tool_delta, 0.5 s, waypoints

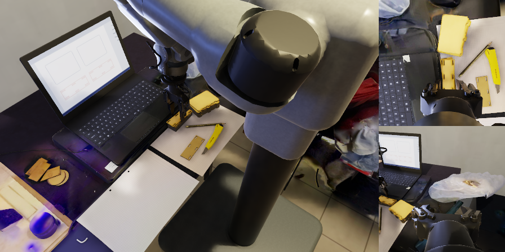R 216 582 916, -74 59 32, 40 0 92, 89. L -42 721 674, 0 100 0, 75 0 -67, 46. Camera 763, 0 75 66, 100 0 0

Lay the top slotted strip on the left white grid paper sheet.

L500501503500501499502
